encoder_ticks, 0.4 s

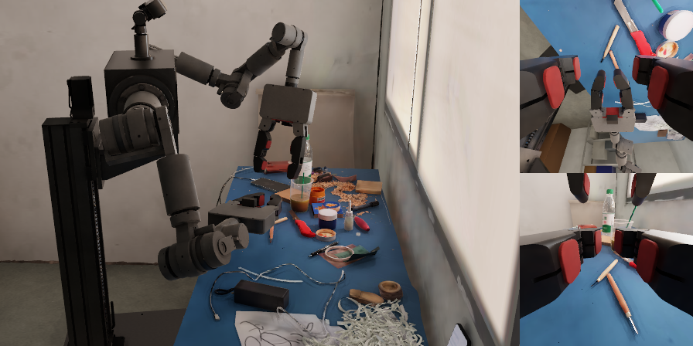R joints -79 55 27 -103 8 -6 16, 369 74 111, 48 87 -13, 88 -48 1, 36. L joints -156 -101 123 -68 -57 122 -115, 407 136 184, -21 -27 -94, 80 -61 -1, 105. Camera 76 -1767 884, 13 93 -34, 99 -14 0
1149,2675,2354,876,2140,1980,2233,36,275,901,3449,1269,1404,3439,742,105

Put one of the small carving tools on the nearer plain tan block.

1685,2634,1897,981,2248,1902,2463,106,273,898,3451,1260,1404,3442,734,105
